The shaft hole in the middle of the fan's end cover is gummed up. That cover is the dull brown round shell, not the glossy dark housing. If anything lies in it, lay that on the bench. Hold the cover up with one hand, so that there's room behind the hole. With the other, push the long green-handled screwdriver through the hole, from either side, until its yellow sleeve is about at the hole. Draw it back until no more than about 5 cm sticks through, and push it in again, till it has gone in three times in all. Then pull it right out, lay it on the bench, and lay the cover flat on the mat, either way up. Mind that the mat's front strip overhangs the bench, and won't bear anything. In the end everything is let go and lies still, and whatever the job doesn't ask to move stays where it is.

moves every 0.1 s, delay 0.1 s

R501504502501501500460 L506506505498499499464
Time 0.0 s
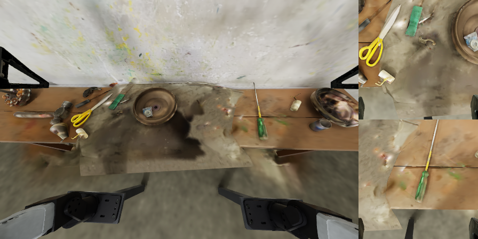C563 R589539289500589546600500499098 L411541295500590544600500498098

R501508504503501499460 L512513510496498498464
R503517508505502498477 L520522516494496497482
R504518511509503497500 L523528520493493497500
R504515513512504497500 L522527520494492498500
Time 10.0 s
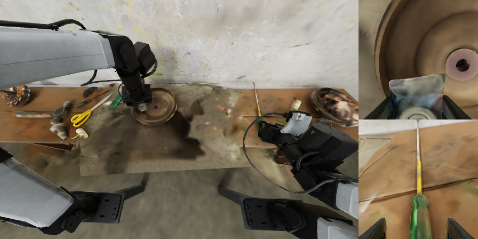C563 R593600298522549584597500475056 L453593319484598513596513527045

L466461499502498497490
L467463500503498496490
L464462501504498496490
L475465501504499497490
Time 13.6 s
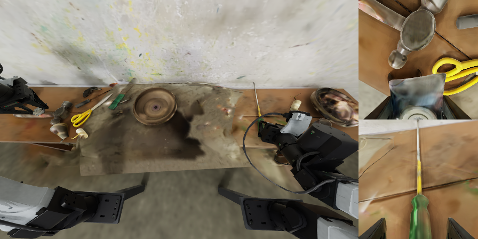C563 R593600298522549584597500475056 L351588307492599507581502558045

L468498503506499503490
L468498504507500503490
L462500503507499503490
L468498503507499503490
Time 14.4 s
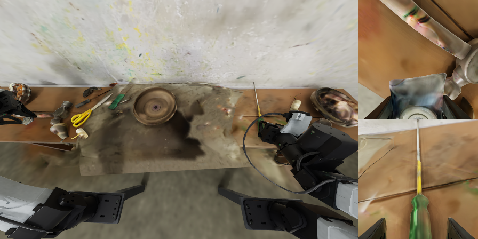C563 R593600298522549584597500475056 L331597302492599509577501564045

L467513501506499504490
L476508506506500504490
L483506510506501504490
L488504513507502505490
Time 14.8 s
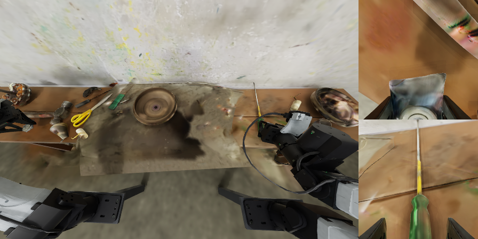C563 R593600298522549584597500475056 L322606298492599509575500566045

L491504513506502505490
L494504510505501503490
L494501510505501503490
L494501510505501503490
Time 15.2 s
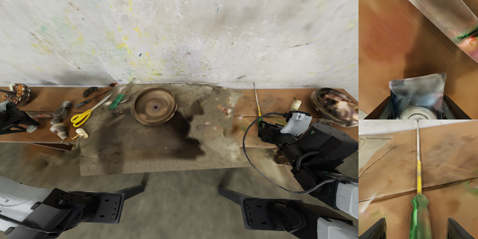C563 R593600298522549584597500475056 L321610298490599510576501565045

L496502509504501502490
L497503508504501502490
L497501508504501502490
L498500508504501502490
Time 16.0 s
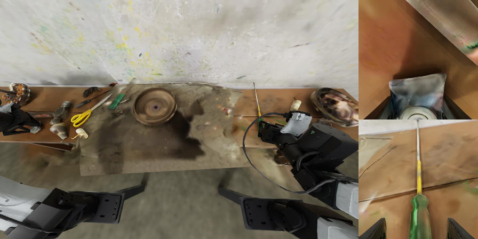C563 R593600298522549584597500475056 L320613299489599512576501565045

L500498507503500501490
L500498507503500500490
L500498506503500500490
L500498506
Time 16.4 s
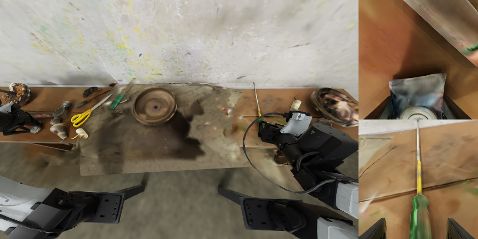C563 R593600298522549584597500475056 L320613299488599512576501565045

L500498505
L501498504
L501498503
L500498501
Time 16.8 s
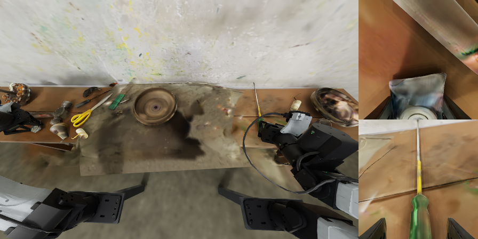C563 R593600298522549584597500475056 L320613300489598514576499565045

hold
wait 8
L500498500500500501515
L500498500500500501515
L500499500500500501514
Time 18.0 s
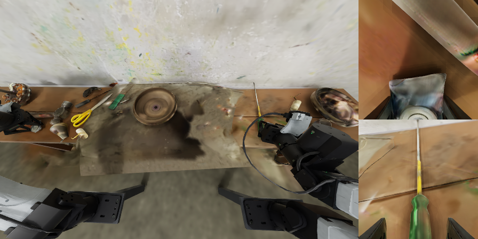C563 R594600298522549584597500475056 L320613300489598514576499565051

hold
hold
hold
hold
L499498500
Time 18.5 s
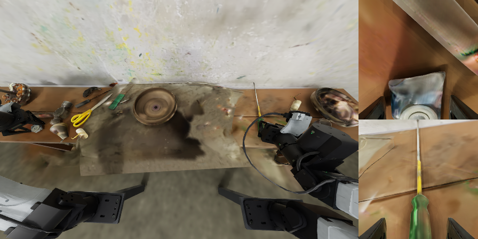C563 R594600298522549584597500475056 L320614300489598514576499565058

L498493500
L498489500
L498479500
L499468501
L501458504500502502500
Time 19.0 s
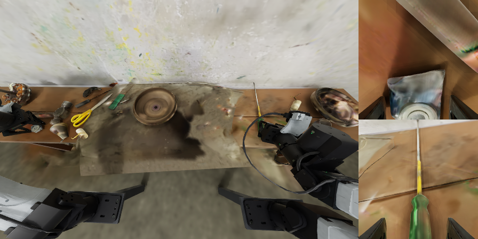C563 R594600298522549584597500475056 L320613300489598514576499565058

L505452506499504503500
L517453511498509505500
L529454517497513507500
L536459520496517509500
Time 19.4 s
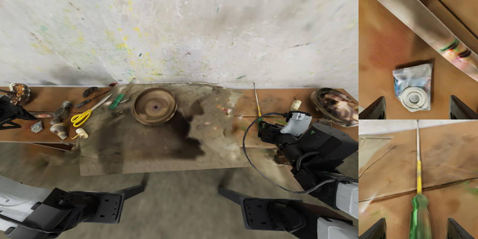C563 R594600298522549584597500475056 L321602303487598514578502563058

L539467520495518509500
L532477514495516508500
L529481512495516509500
L530481512496516510500
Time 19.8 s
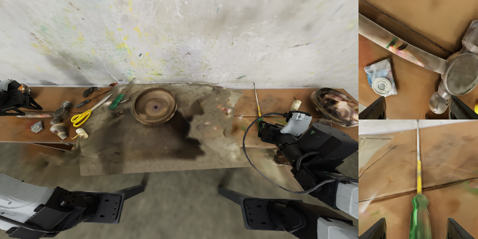C563 R594600298522549584597500475056 L335593312483597514588509547058

L527479512497515511500
L528475515498516512500
L530475517499517513500
L529478514499515512500
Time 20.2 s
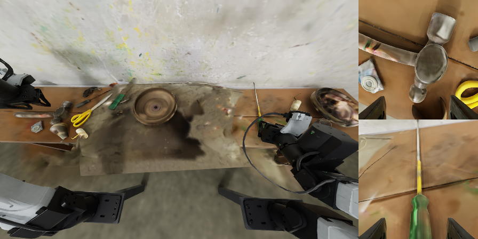C563 R594600298522549584597500475056 L346589316477596513593517533058

L530480512499515512500
L530480513500515512500
L529481511500515512500
L531480511501516512500
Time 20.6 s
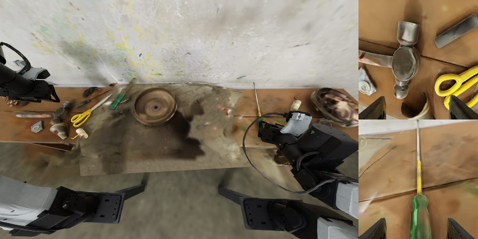C563 R594600298522549584597500475056 L358586320471594516595526516058

L532480511501516513500
L531481510501515513500
L532482510502515513500
L533483508502515513500
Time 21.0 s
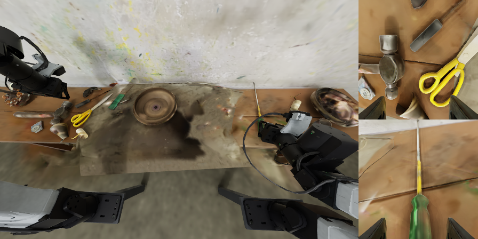C563 R594600298522549584597500475056 L371582323466592521594535500058

L531484507502514512500
L533483506503514512500
L534484506504514513500
L533486504504514513500
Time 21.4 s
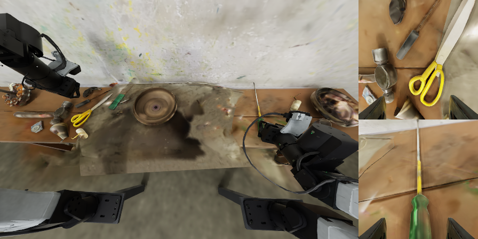C563 R594600298522549584597500475056 L384580324461588527589544485058

L534486503504514513500
L534486503505514512500
L533487502505513512500
L534487501506513512500
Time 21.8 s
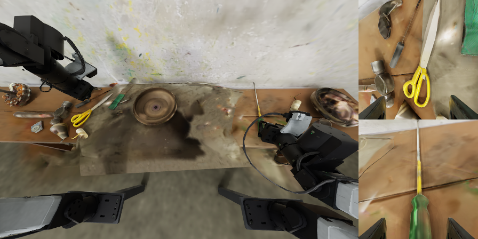C563 R594600298522549584597500475056 L398578324458584535580552471058

L535488500506513512500
L533489499506513512500
L534489497507513512500
L534490496508513512500
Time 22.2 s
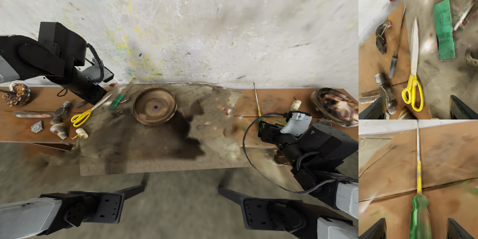C563 R594600298522549584597500475056 L412578323457579545569560460058

L533491495508512511500
L534491495509512511500
L534492494509512511500
L532493493509512510500
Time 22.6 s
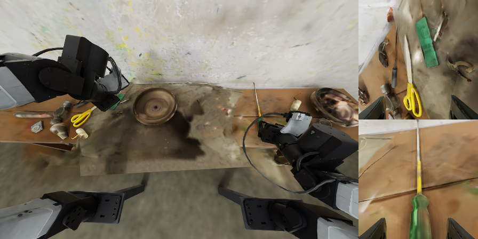C563 R594600298522549584597500475056 L425578319458573555556568453058

L532494491510512510500
L532495490511512509500
L532495490511512509500
L532496489512512508500
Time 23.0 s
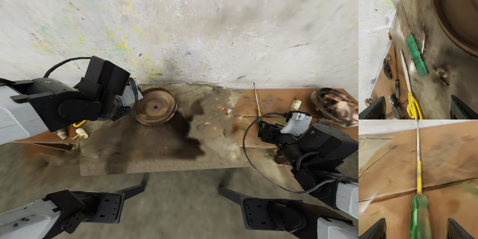C563 R594600298522549584597500475056 L438580313462566565542575448058

L531497488513511508500
L530498488512511508500
L530499487513511507500
L530500486514511506500
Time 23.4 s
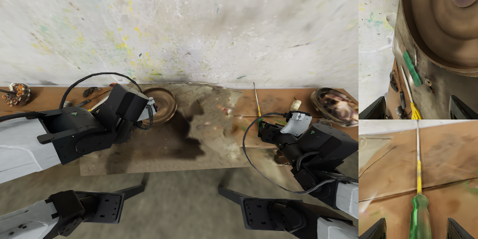C563 R594600298522549584597500475056 L449584307469558575527581448058

L528501485514511505500
L528502484514511504500
L527503484515510503500
L526504484514510503500
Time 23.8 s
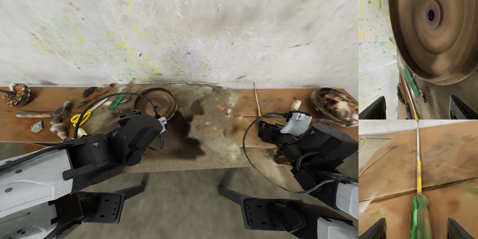C563 R594600298522549584597500475056 L459588299479550584513587452058

L523507487513508503500
L518509490512507502500
L515508492511505501500
L511503496510503500500
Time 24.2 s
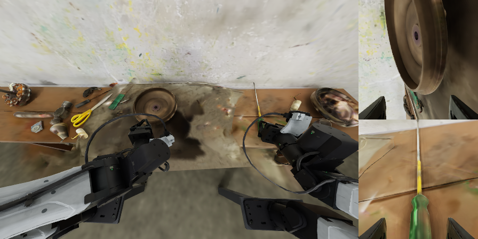C563 R594600298522549584597500475056 L466594293488542590503591458058

L509501500509502499500
L506502503507501498500
L504504503506500499500
L504504503505500499500
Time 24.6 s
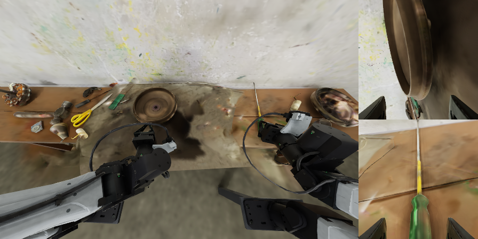C563 R594600298522549584597500475056 L468597291491538592501593462058

L504503503505500499500
L502503503504500499500
L502503504504499500500
L501502504503499500500
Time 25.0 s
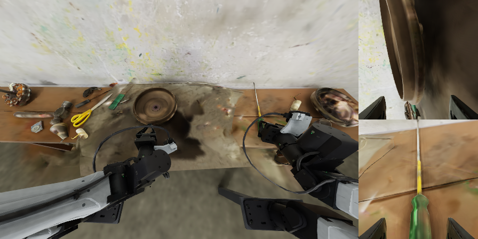C563 R594600298522549584597500475056 L469600292493536593501593464058

L501500503503499500500
L500498502503499499500
L500498502
L499499502
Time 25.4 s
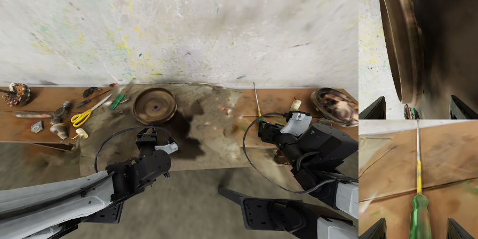C563 R594600298522549584597500475056 L470601292493535593502594465058

hold
hold
hold
hold
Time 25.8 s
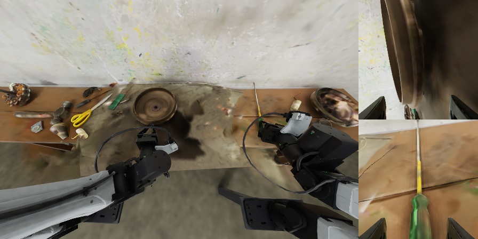C563 R594600298522549584597500475056 L470601292493534594502594466058

hold
hold
hold
hold
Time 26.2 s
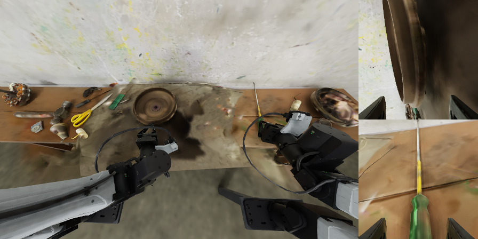C563 R594600298522549584597500475056 L470600293493533594502594467058

R501502501 L500501502
R501504502 L500502504
R502511504 L499503511
R503514507 L499504517
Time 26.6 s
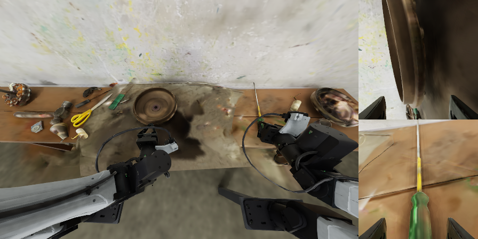C563 R594602298522551583597500475056 L469601293492533594501594467058

R503516508 L500504522
R504510508505499499500 L504503522
R503502510507499498500 L507500520500503497500
R502497510508498498500 L510498518500504497500
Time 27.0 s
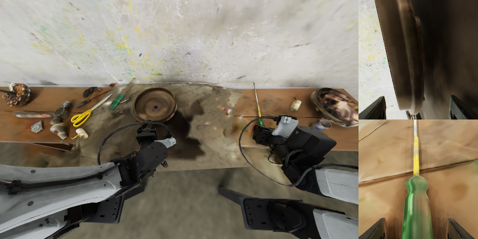C563 R595611298522555580597499474056 L466603298488534593499594466058

R500495509508498498500 L511496517500504496500
R499496506506498499500 L510497515500503496500
R499497505505499499500 L509498514500503496500
R499497504504499499500 L509499512500503497500
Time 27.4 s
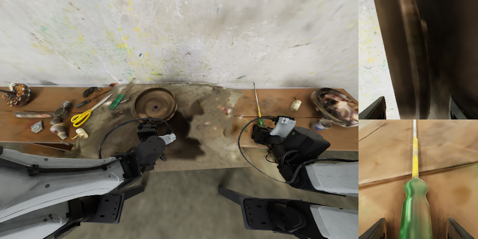C563 R595612299523552582597499474056 L466604302489534594499594466058

R499499502503499500500 L509498512501503497500
R500499501503499500500 L509497512501503497500
L508497510501502496500
L508496508500502496500
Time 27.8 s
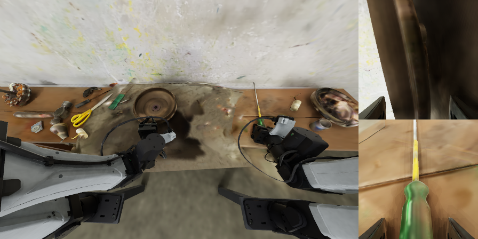C563 R595613300523551583597499474056 L466604304489534594498594466058

R498498500 L508496506500502496500
R498499500 L508497506500502497500
L507497506500502497500
L507497505500502497500
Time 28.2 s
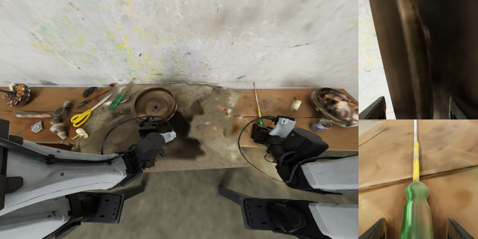C563 R595612300522549584597500474056 L467604305490534594499594466058

L506497504500502497500
L504499502
L502499501
L501498501
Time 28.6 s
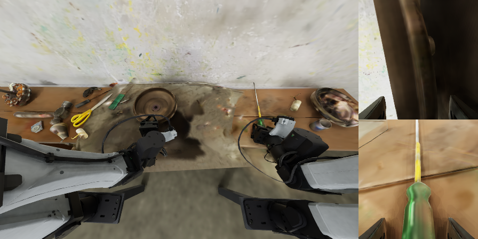C563 R595612300522549585597500475056 L468604306492534594500594466058

L501498501
hold
hold
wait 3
R500500500500500500460 L500499500500500500460
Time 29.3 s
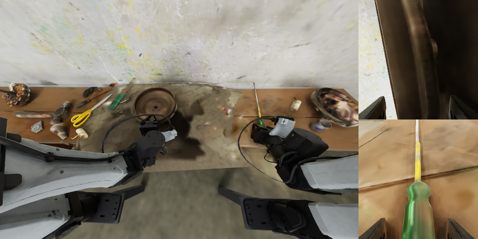C563 R595612300522549584597500475056 L469604306493534594501594466058

R500500500500500500460 L499499500500500500460
R500500500500500500464 L499499500500500500460
R500500500500500500475 L499499500500500500472
R500500500500500500475 L499499500500500500472
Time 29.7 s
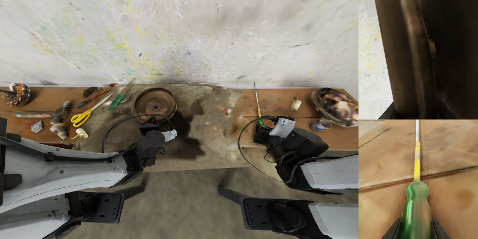C563 R595612300522549584597500475026 L469604306493534594501594466028

R500500500500500500475 L499499500500500500472
hold
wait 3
R500497499 L500495500
R500494498 L500491500
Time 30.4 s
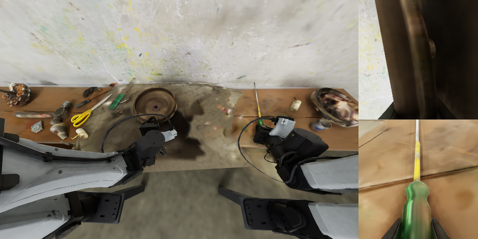C563 R595612300522549584597500475026 L469604306493534594501594465028

R499487496 L500481500
R499480495 L501472502
R498474494 L501464507499499497490
R497472493 L502457513499499495490
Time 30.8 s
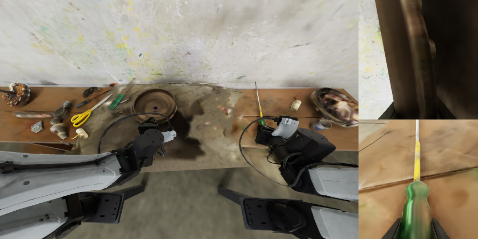C563 R595608299522549585597500475026 L468602304494540592496592460028

R492475490498498502490 L502453521495500491490
R489478489496496503490 L503453526492501488490
R481478490495492506490 L502457527488502485490
R474475493495488508490 L502462525486503484490
